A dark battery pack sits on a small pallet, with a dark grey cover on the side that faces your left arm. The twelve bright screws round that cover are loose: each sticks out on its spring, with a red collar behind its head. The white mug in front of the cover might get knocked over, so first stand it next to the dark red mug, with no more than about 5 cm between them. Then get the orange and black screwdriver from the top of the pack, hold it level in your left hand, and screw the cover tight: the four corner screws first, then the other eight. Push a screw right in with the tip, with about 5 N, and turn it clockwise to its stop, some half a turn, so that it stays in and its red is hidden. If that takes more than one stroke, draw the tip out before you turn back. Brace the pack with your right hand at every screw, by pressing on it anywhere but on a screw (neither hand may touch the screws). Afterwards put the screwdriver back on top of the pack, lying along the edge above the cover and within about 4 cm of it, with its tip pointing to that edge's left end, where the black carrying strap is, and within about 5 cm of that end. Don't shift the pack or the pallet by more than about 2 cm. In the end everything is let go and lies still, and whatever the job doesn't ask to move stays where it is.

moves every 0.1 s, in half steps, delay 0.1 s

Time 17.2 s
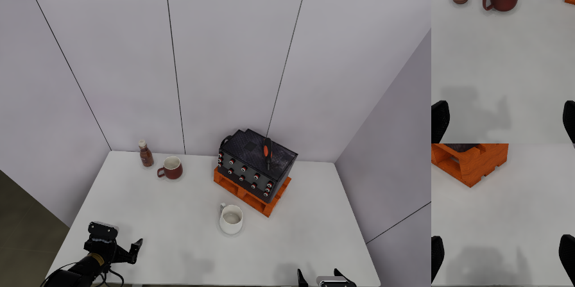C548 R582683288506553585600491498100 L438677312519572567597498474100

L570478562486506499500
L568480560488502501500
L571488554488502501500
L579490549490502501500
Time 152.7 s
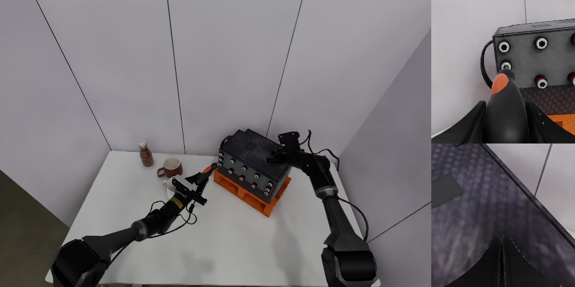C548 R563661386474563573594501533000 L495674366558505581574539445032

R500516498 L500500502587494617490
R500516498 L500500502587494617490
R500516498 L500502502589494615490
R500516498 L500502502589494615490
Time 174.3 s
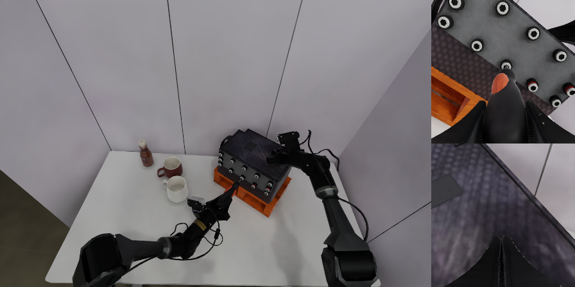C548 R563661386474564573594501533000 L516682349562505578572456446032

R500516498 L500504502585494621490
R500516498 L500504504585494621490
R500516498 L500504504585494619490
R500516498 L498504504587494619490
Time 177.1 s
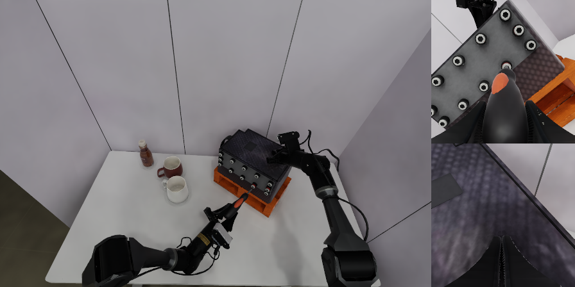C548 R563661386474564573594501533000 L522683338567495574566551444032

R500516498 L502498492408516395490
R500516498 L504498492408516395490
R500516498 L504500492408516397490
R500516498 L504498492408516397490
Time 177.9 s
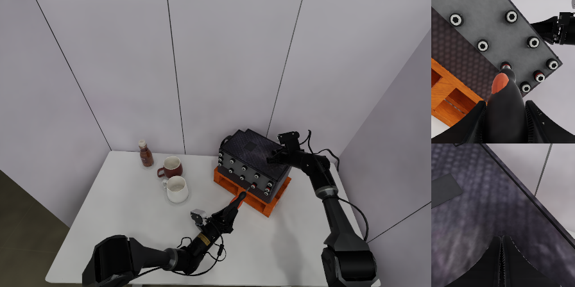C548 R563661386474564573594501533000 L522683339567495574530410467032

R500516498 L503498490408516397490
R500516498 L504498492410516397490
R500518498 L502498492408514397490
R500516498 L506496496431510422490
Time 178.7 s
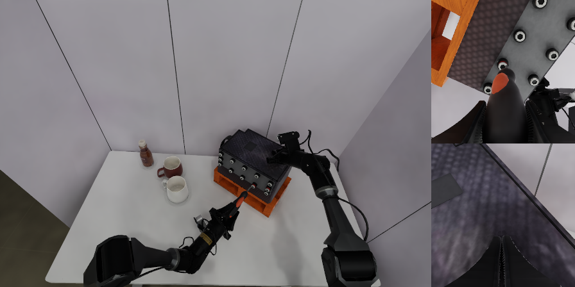C548 R563661386474564573594501533000 L524682339566493575456416531032

R500516498 L510506499487500491490
R500516498 L506508496492502496490
R500516498 L504510494
R500516498 L504508494
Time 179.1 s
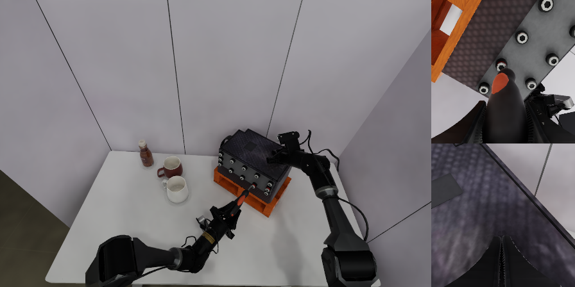C548 R563661386474564573594501533000 L525682340565493576452419534032

R500516498 L502508494
R500516498 L502508494
R500516498 L502506496
R500516498 L502506496
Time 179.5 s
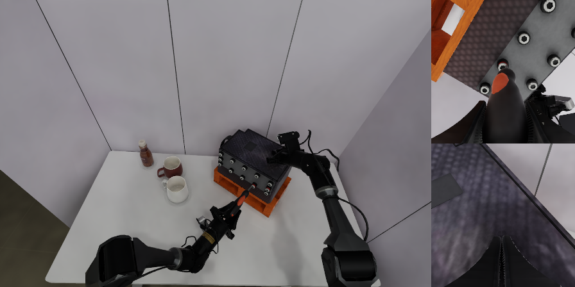C548 R563661386474564573594501533000 L525682340565494576452420535032

R500516498 L502504496
R500516498 L500504496
R500516498 L500504496
R500516498
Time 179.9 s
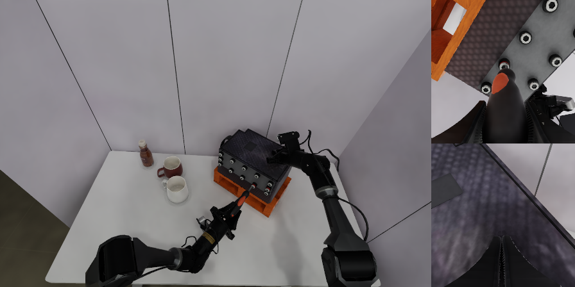C548 R563661386474564573594501533000 L525682339566494575452420536032

R500516498
R500516498
R500516498
R500516498
R500516498 L502498502
R500516498 L506496504
R500516498 L506496504
R500516498 L508496506500498498490
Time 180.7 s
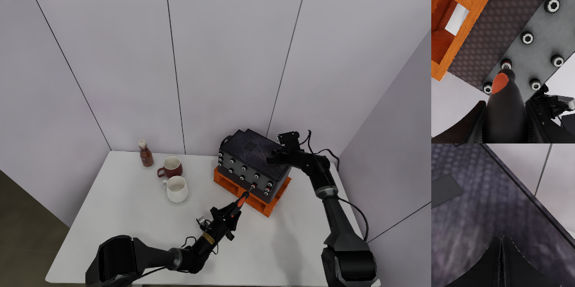C548 R563661386474564573594501533000 L525683339566495575453419536032

R500516498 L508494506
R500516498 L506492506
R500516498 L504492506
R500516498 L502492506
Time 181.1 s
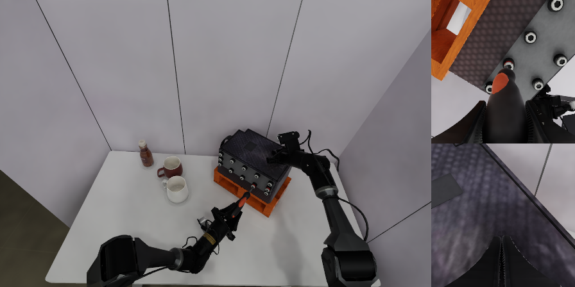C548 R563661386474564573594501533000 L526683339566495575453419536032

R500516498 L502492506
R500516498 L502492506
R500516498 L500494504
R500516498 L500494504
R500516498 L500496504
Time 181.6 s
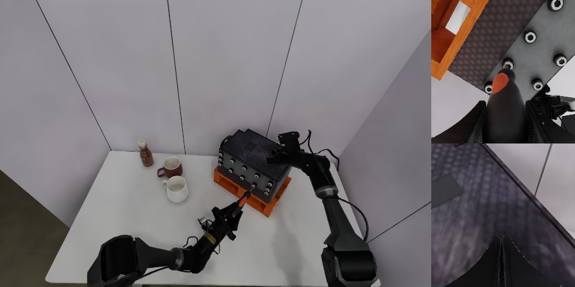C548 R563661386474564573594501533000 L526683339566495575453420536032

R500518498 L498496504
R500516498
R500516498
R500516498
R500516498 L498496504
R500516498 L500496504500500498490
R500516498 L500494502
R500516498 L500494502500498496490
R500516498 L500494502
R500516498 L502494504
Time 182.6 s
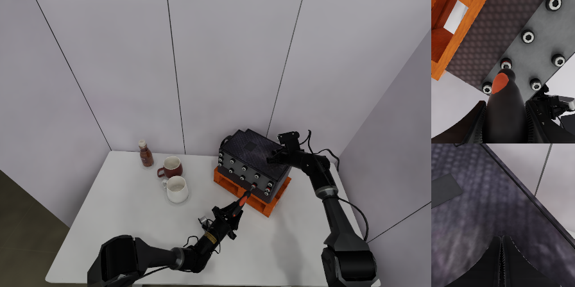C548 R563661386474564573594501533000 L527682340565494575452420536032

R500516498 L504496506
R500516498 L504496506498498496490
R500516498 L504496506
R500516498 L502496506
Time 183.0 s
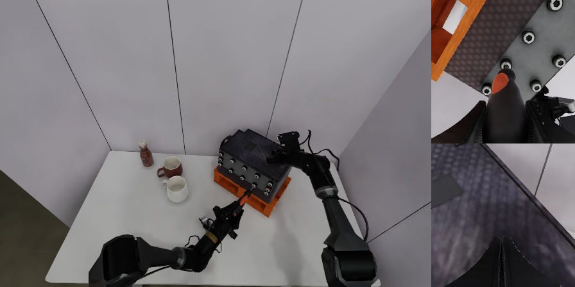C548 R563661386474564573594501533000 L527682340565494576451421536032

R500518498 L500496504
R500516498 L500496502
R500516498
R500516498 L500496502
R500518498 L500496502
R500518498
R500516498
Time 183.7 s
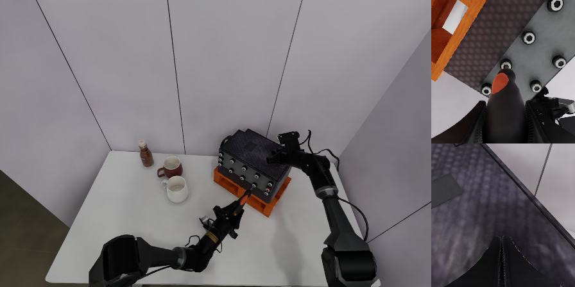C548 R563661386474564573594501533000 L527682340565495576451421536032

R500516498 L502498500528498538490
R500516498 L502498502557496577490
R500516498 L502498500579496607490
R500516498 L502498500585496619490
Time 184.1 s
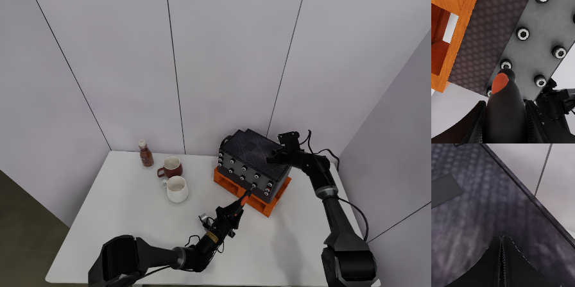C548 R563661386474564573594501533000 L528682340565497576478404515032

R500516498 L502500502587496621490
R500516498 L502500500588496623490
R500516498 L502500500588496623490
R500516498 L502500500588494623490
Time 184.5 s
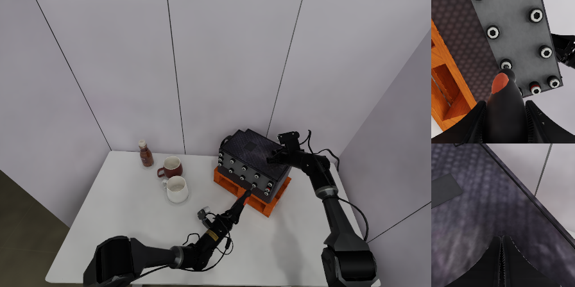C548 R563661386474564573594501533000 L528682340564504577549421463032

R500516498 L502502502588494623490
R500516498 L500502502588496623490
R500516498 L500502502588496623490
R500516498 L500502502588494623490
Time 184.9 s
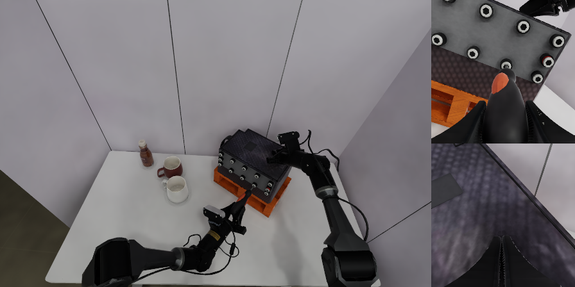C548 R563661386474564573594501533000 L528682340560507580579482442032

R500516498 L500502502588494623490
R500518498 L500502502590494623490
R500516498 L500502502590494623490
R500516498 L498502502590494623490
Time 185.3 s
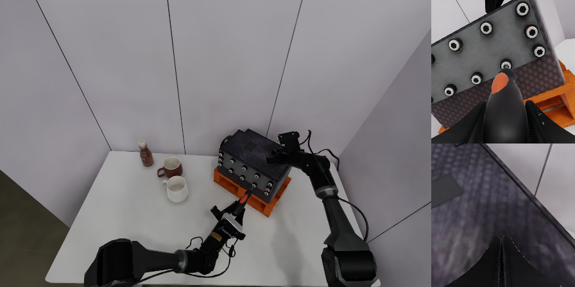C548 R563661386474564573594501533000 L528682340555506583564561454032

R500516498 L500500502587494621490
R500516498 L500500502587494621490
R500518498 L500500502561494582490
R500516498 L498502504533496544490
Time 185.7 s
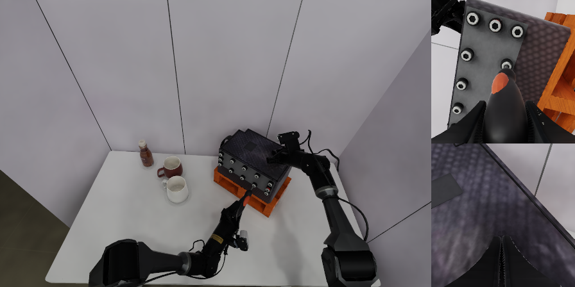C548 R563661386474564573594501533000 L528682340552500585509599494032

R500516498 L487504487513500515490
R500516498 L474504469504500506490
R500516498 L478502469502512492490
R500516498 L486496473497524480490
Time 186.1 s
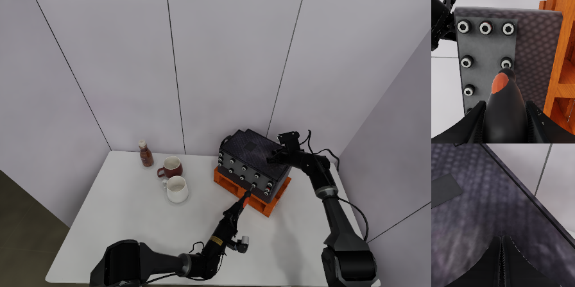C548 R563661386474564573594501533000 L526682338554499584507600497032

R500516498 L521472457494532470490
R500516498 L550448437494538466490
R500516498 L541460447466532442490
R500516498 L526478462439528420490
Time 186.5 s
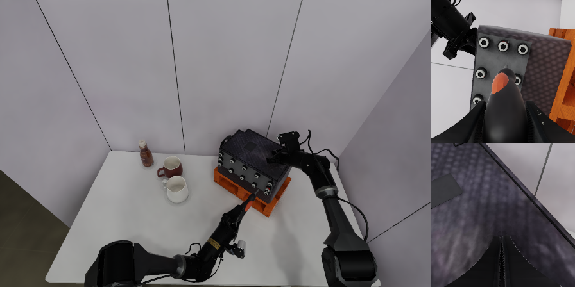C548 R563661386474564573594501533000 L531676332564491576525596490032

R500516498 L509494479416524405490
R500516498 L503500488408522399490
R500516498 L503502488406522397490
R500516498 L503502488406520395490
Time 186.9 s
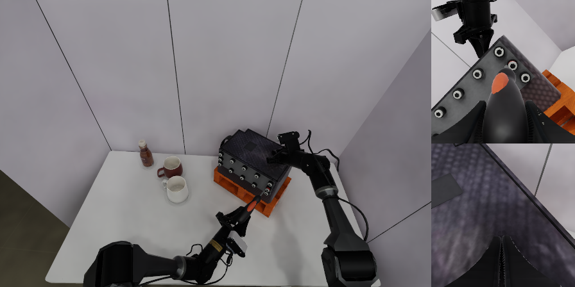C548 R563661386474564573594501533000 L531675331565491575569547445032

R500516498 L501502488406520395490
R500518498 L501502488406520395490
R500518498 L499504490406520397490
R500516498 L500504492406520397490
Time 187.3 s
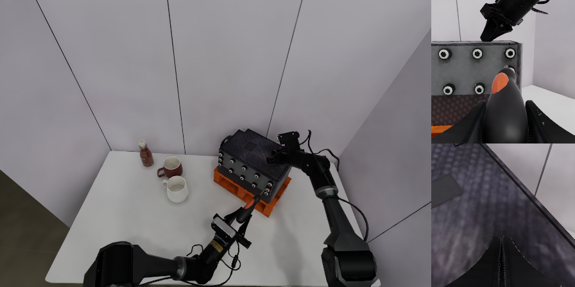C548 R563661386474564573594501533000 L532675331566491575572480434032

R500516498 L500504492406520397490
R500516498 L500504492406520397490
R500516498 L500504492406520397490
R500516498 L501504490406520397490
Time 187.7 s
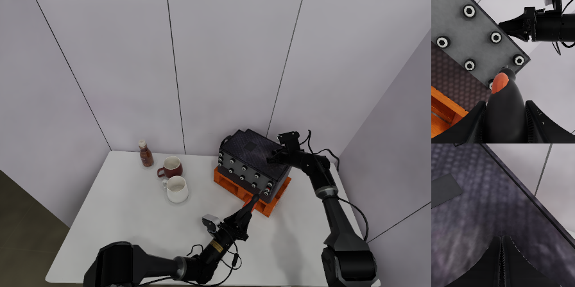C548 R563661386474564573594501533000 L532675331566491575529412463032

R500516498 L501504490406520397490
R500516498 L501504490406520397490
R500516498 L499504490406520397490
R500516498 L499504490406520397490
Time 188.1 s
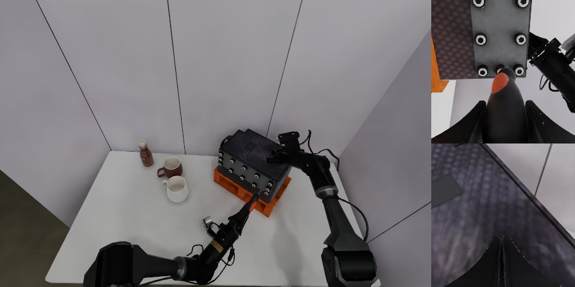C548 R563661386474564573594501533000 L532675331566491575478403507032

R500516498 L506504492429514424490
R500516498 L512502493453510451490
R500516498 L516502495470506472490
R500516498 L514508495479504485490
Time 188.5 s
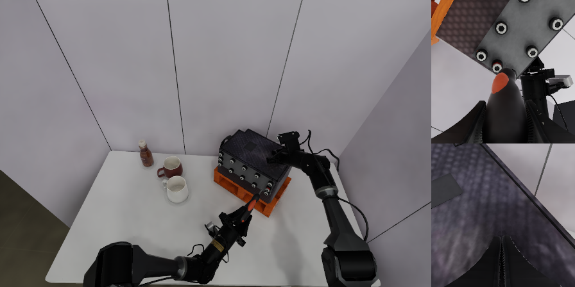C548 R563661386474564573594501533000 L533673331565489575445425537032

R500516498 L516514493483504491490
R500516498 L518516493486504493490
R500516498 L516516493488504495490
R500516498 L510516491492502498490
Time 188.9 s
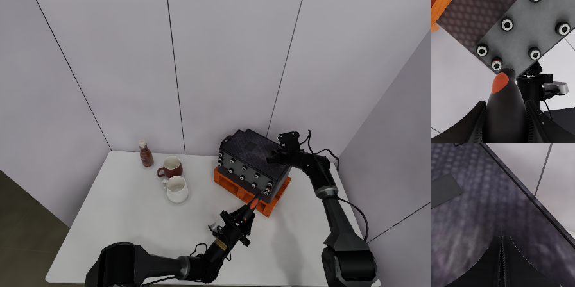C548 R563661386474564573594501533000 L535673332564490576440432542032

R500516498 L506516492496502502490
R500516498 L503516490
R500516498 L504514492
R500516498 L504514492
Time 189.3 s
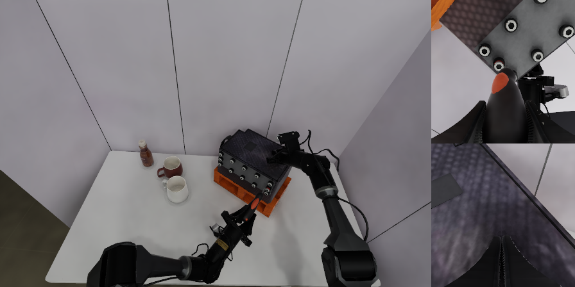C548 R563661386474564573594501533000 L535673332564491576439433543032

R500516498 L502512492
R500516498 L502510494
R500516498 L500508496
R500516498 L498508498
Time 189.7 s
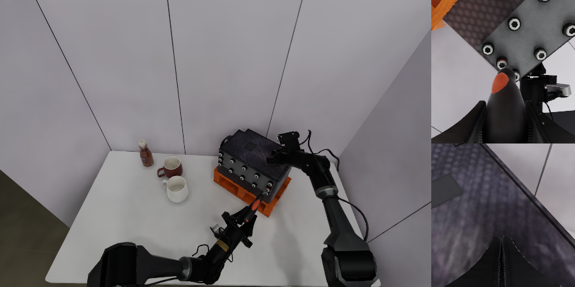C548 R563661386474564573594501533000 L536674331565491576440433543032

R500516498 L498506500
R500516498 L500504500
R500516498
R500516498
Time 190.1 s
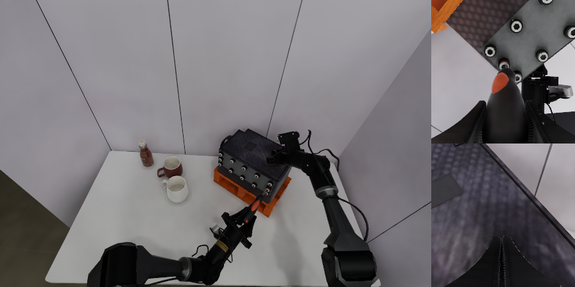C548 R563661386474564573594501533000 L536675331565492576441432544032

R500516498
R500516498 L504498500496500498490
R500516498 L506496502494498496490
R500516498 L508494504494498494490
R500516498 L510490503496498494490
R500516498 L508488504498498494490
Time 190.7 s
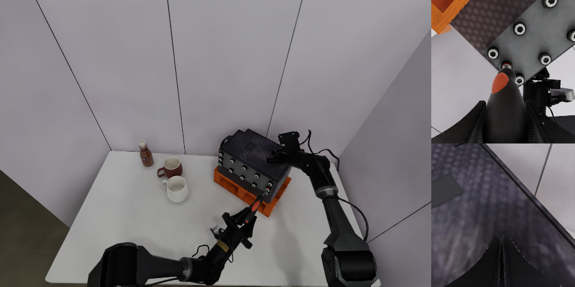C548 R563661386474564573594501533000 L536675331565494576440434545032

R500516498 L506490502
R500516498 L504490502
R500516498 L504490502
R500518498 L504490502
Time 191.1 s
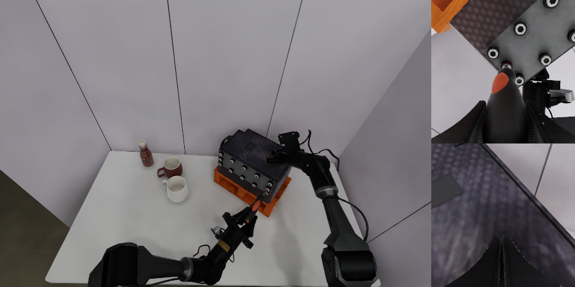C548 R563661386474564573594501533000 L537675331564494576440434545032

R500516498 L504490502
R500516498 L504492502
R500516498 L502492500
R500516498 L500494500
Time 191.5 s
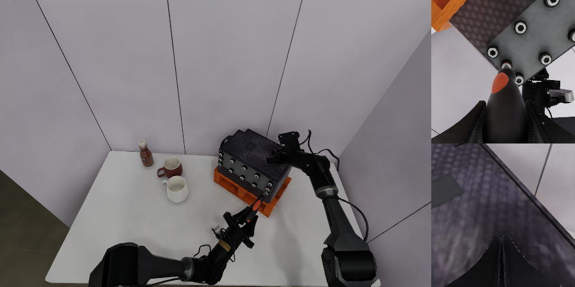C548 R563661386474564573594501533000 L537675331564494577439435545032

R500516498
R500518498
R500516498 L500496500
R500516498 L500496500
R500516498 L500496500
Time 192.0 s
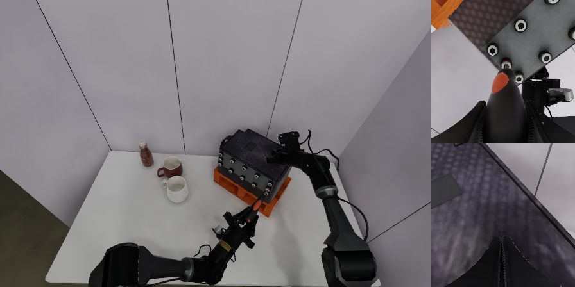C548 R563661386474564573594501533000 L537674331564493576439435546032

R500516498 L502496500
R500516498 L502494500500502498490
R500516498 L502492500
R500516498 L504494502500500498490
R500518498 L506496506498498498490
R500516498 L506496506
